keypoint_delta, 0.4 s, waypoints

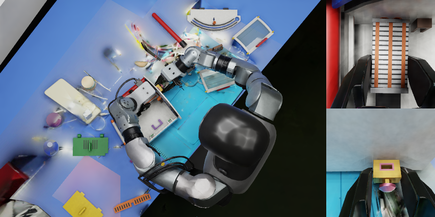R -12 1175 286, -67 49 -55, -63 0 77, 28. L -65 1173 243, 40 86 33, 63 1 -77, 38. Camera 1206, 0 98 18, 100 0 0

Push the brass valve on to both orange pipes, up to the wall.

R500501499509498487488498512 L500500500476500529524500471
